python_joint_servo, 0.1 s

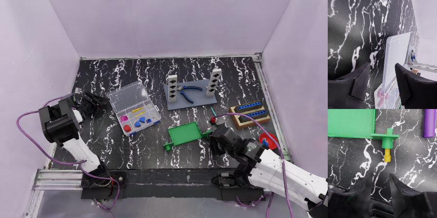R joints 50 36 24 -42 17 24, 141 -194 70, 59 23 -77, 35 -94 -2, 32. L joints 28 107 40 29 48 -42, 391 351 46, 81 -41 -41, 21 -45 87, 45. Camera -186 13 939, 51 2 -86, 1 -100 -2
right.servo_j([0.865, 0.625, 0.418, -0.729, 0.295, 0.426])
right.gripper.move(0.032)
left.servo_j([0.488, 1.861, 0.700, 0.497, 0.838, -0.727])
left.gripper.move(0.045)

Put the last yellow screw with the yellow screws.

right.servo_j([0.858, 0.650, 0.383, -0.679, 0.343, 0.447])
right.gripper.move(0.031)
left.gripper.move(0.046)
